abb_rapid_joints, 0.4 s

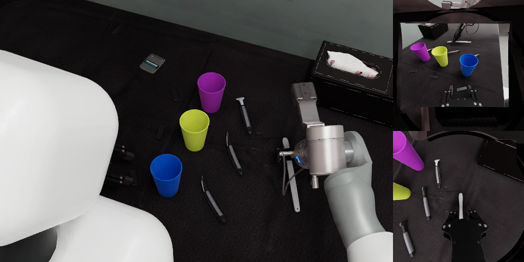R joints 40 43 -50 -90 66 55 -15, 534 -174 28, 49 24 -84, 43 -90 -1, 26. L joints -58 68 105 -104 -51 -10 -14, 362 135 34, 37 -77 -52, -90 -43 0, 52. Camera -115 -229 938, 55 24 -80, 39 -92 0
T_ROB_R: MoveAbsJ [40.5,43.3,-50.4,-89.8,65.7,55.5,-14.6], vmax, fine, tool0;
T_ROB_R: g_MoveTo 25.7;
T_ROB_L: MoveAbsJ [-58.3,68.0,105.0,-103.8,-50.5,-10.1,-13.7], vmax, fine, tool0;
T_ROB_L: g_MoveTo 51.9;

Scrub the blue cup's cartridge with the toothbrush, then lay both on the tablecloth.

T_ROB_R: MoveAbsJ [45.1,49.5,-49.7,-96.2,75.3,59.9,-18.5], vmax, fine, tool0;
T_ROB_R: g_MoveTo 26.9;
T_ROB_L: MoveAbsJ [-63.8,78.4,102.4,-113.4,-52.9,-5.0,-19.1], vmax, fine, tool0;
T_ROB_L: g_MoveTo 53.2;
